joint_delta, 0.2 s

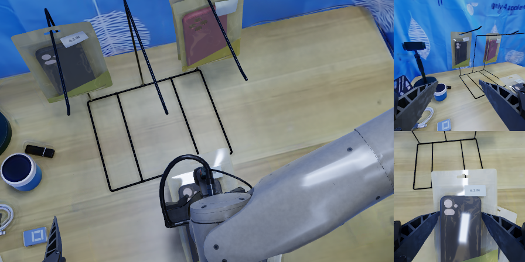R joints -12 -67 -29 -121 131 -20 -75, 299 -1 83, 42 3 -91, 7 -100 0, 75. L joints 159 -67 -110 -130 -28 -13 -10, 277 269 183, 96 -18 -22, -19 -98 0, 81. Camera 103 37 859, 39 -6 -92, -14 -99 0

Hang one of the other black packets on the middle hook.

R543537451436409485500460 L500500500500500500500501
